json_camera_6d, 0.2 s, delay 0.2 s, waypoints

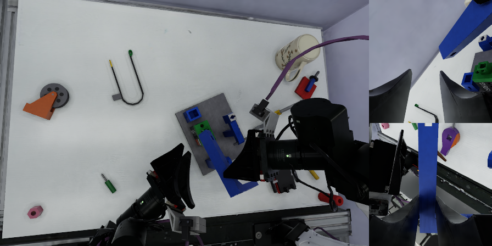R 104 109 476, -80 11 59, 60 9 80, 20. L 0 70 480, 73 -68 3, 44 50 75, 37. Camera 700, 23 -12 -97
{"right": {"position": [0.104, 0.109, 0.476], "rotation": [-0.036, -0.990, 0.136, 0.599, 0.087, 0.796], "gripper": 0.020}, "left": {"position": [0.000, 0.070, 0.480], "rotation": [0.527, 0.531, -0.664, 0.438, 0.500, 0.747], "gripper": 0.037}}

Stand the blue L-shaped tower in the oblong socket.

{"right": {"position": [0.075, 0.072, 0.457], "rotation": [0.066, -0.919, 0.388, 0.480, 0.370, 0.795], "gripper": 0.000}, "left": {"position": [0.001, 0.071, 0.481], "rotation": [0.528, 0.527, -0.666, 0.438, 0.503, 0.745], "gripper": 0.038}}
